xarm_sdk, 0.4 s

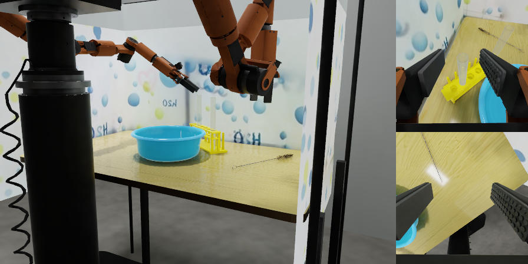R 368 -391 220, -3 1 -100, -70 -71 2, 73. L 634 -33 231, 20 -79 -58, -97 -25 0, 47. Camera -532 -668 308, 87 46 -19, 47 -88 0
right.set_servo_cartesian([368.0, -391.1, 220.3, 179.1, 1.8, -44.8])
right.set_gripper_position(850)
left.set_servo_cartesian([634.2, -33.5, 231.1, 179.8, -54.5, -75.2])
left.set_gripper_position(553)

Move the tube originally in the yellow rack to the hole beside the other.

right.set_servo_cartesian([367.6, -394.1, 220.8, 179.1, 1.8, -44.9])
left.set_servo_cartesian([634.4, -45.1, 212.6, 179.8, -54.5, -75.1])
left.set_gripper_position(557)
